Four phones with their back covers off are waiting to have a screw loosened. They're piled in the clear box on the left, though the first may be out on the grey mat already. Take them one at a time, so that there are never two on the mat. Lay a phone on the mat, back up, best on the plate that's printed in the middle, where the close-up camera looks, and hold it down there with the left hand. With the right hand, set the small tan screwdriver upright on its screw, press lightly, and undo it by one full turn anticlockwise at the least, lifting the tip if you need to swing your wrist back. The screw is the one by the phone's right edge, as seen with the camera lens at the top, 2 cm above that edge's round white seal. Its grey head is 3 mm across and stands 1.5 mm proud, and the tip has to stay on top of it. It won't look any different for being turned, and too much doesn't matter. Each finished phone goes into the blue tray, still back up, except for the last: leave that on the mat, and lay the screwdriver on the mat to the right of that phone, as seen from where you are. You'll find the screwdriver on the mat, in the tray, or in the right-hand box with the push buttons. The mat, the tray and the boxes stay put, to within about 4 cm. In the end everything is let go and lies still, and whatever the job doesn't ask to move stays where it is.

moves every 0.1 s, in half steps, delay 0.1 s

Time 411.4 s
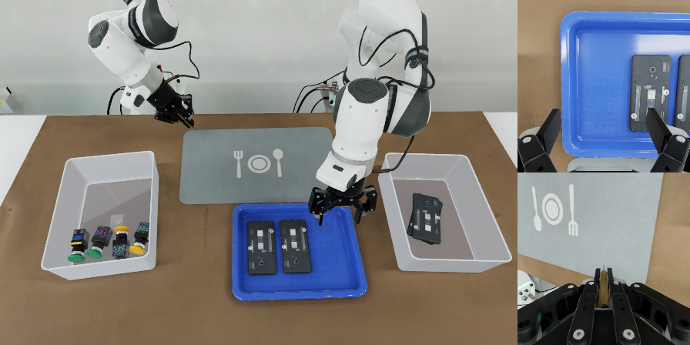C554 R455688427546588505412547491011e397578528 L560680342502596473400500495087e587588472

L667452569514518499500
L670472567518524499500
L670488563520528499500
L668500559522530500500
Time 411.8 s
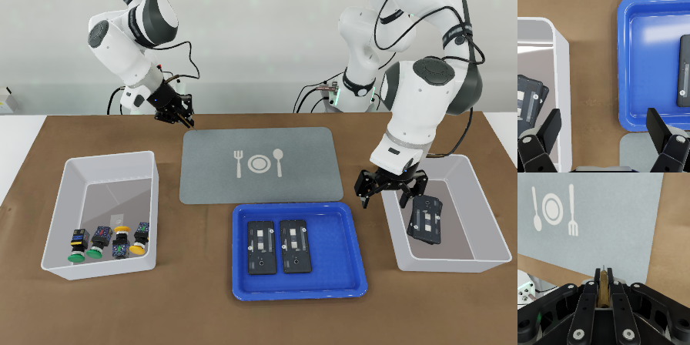C554 R455688427546588505412547491011e397578528 L586675350501598481400501504087e597583478

L666504554524532498500
L665508552524532498500
L661508548524532498500
L632532536520528499500
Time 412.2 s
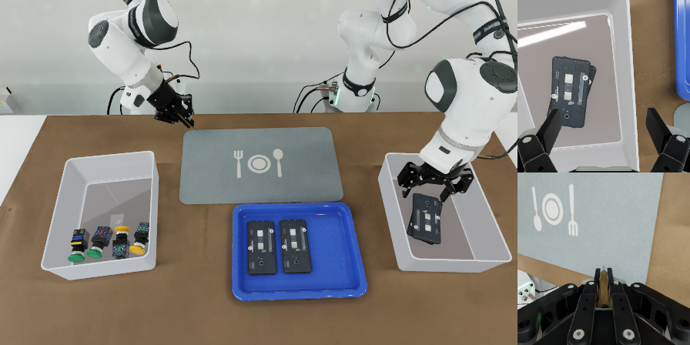C554 R455688427546588505412547491011e397578528 L613678358500600493402501518087e602583478

L607556524516522499500
L562590509510516499500
L530616500508512499500
L508626495504508498500
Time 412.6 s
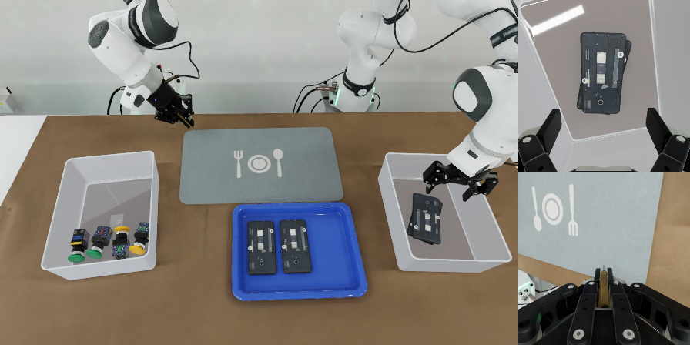C554 R455688427546588505412547491011e397578528 L626688362500600500403500526087e604585474

L502626494502506500500
L500598494
L502572494
L502536494
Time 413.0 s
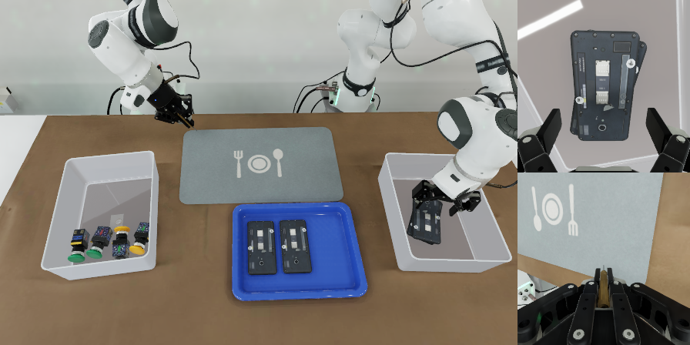C554 R455688427546588505412547491011e397578528 L626706362500600502403500526087e602588468

L502510494
L500496496
L500492496
L498492496
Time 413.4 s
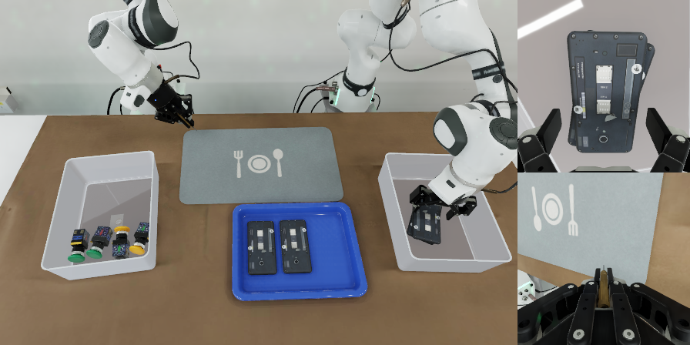C554 R455688427546588505412547491011e397578528 L627708361501600502403500526087e602590466

L498492496
L498492498
L500492498
L500492500
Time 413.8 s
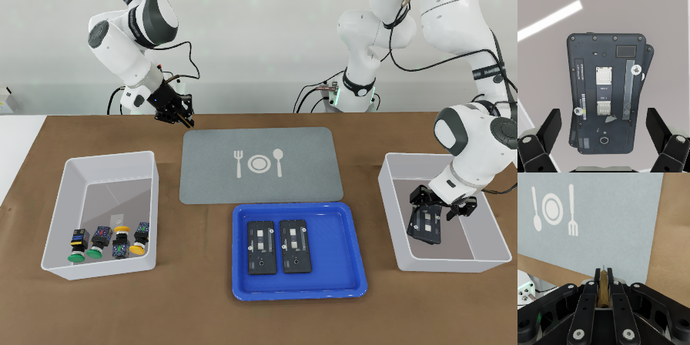C554 R455688427546588505412547491011e397578528 L627708361500600501404500528087e603590466

L498494500
hold
hold
L500502502
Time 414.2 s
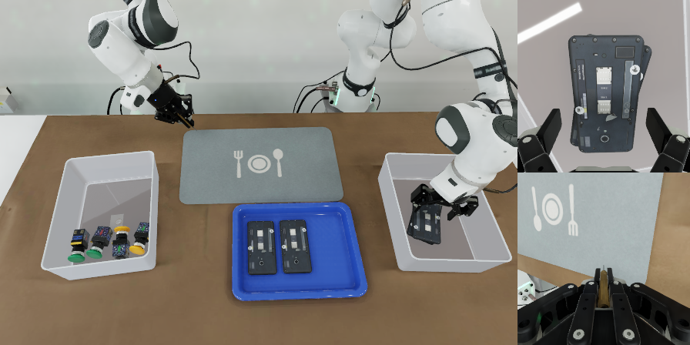C554 R455688427546588505412547491011e397578528 L626706361499600500404499528087e603589466

L500504504
L502504504
L502504504
L502504504
L502504504
L502502502
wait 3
L502506500
L502512500
L502518500
L502524498
L502526494
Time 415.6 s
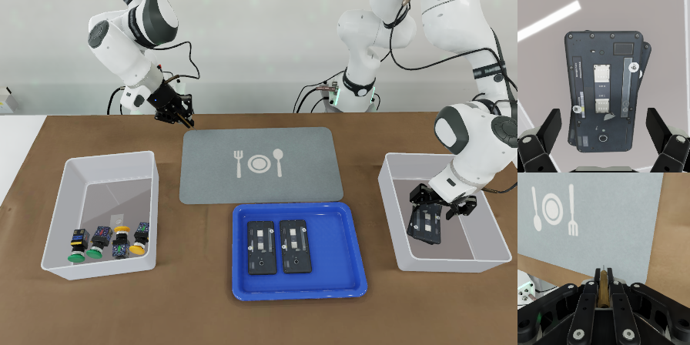C554 R455688427546588505412547491011e397578528 L626708362499600502404499528087e603589466

L501528492
L501528488
L501528488
L499522488
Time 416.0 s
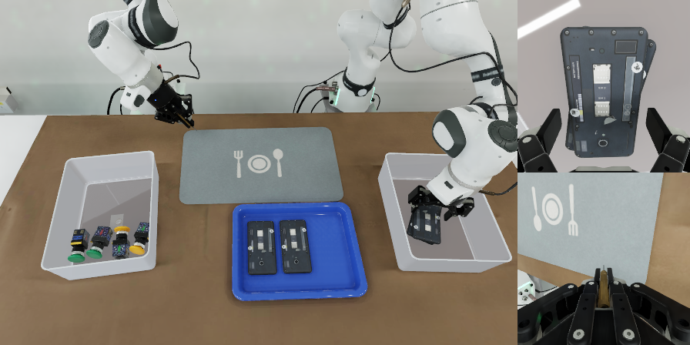C554 R455688427546588505412547491011e397578528 L627711362500600502404499528087e603590465

L499514488
L499510490
L499506488
L499506488
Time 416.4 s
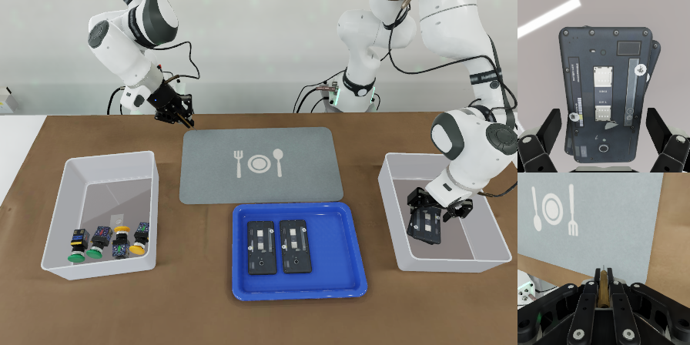C554 R455688427546588505412547491011e397578528 L627712362500600502404499528087e603591464

L499506490
L499506492
L498506494
L498504496
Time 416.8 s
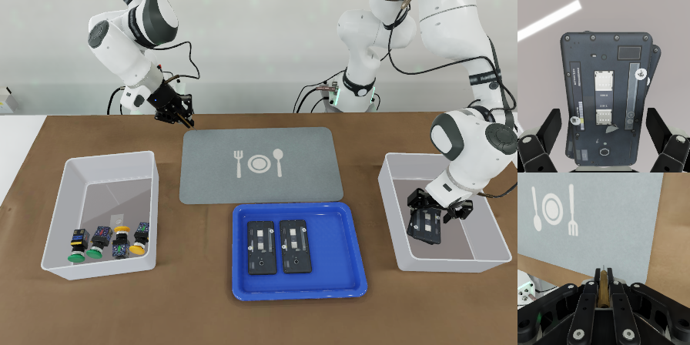C554 R455688427546588505412547491011e397578528 L627713361500600501404499528087e603591464

hold
hold
hold
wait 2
L500498500500500500460
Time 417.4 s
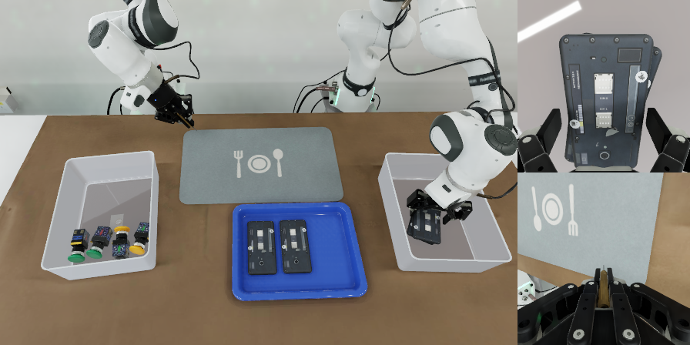C554 R455688427546588505412547491011e397578528 L627713361500600501404499528087e603591463

L500498500500500500460
L500498500500500500460
L500498500500500500460
L498498500500500500460
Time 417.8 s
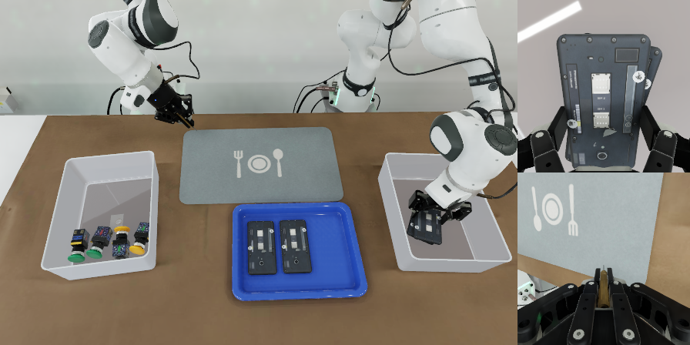C554 R455688427546588505412547491011e397578528 L627713361500600501404499528075e603591464

L500498500500500500460
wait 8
L500470500
L500442500
L500388502
L502342506
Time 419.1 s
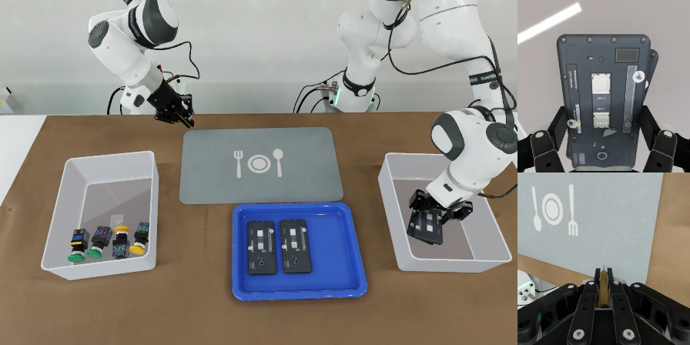C554 R455688427546588505412547491011e397578528 L626710360499600500404499528075e603590465

L499312510
L499300516502496494490
L457334535503476492490
L418372552503458492490
